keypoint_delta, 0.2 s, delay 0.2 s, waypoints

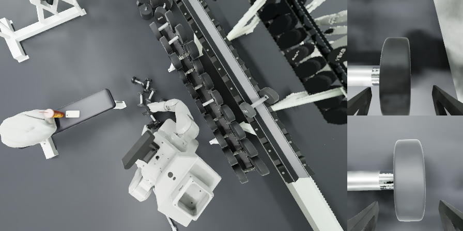R -279 1584 214, -18 98 -13, -57 1 82, 71. L -194 1589 45, 34 91 24, 58 -1 -81, 71. Base. Camera 1708, 4 99 10, 100 -4 0

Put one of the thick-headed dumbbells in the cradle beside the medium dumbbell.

R496520495503501497498501504 L503517506503500496498500503 B500500500
